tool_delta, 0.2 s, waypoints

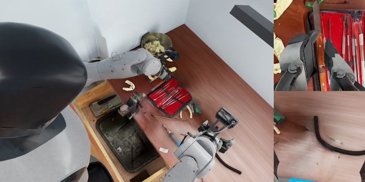R 308 811 296, 58 60 55, 67 2 -74, 109. L 152 932 634, 49 83 26, 59 -9 -81, 7. Camera 994, 0 86 51, 100 0 0

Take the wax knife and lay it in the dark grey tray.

R497477504508497506458 L503513492492503497493
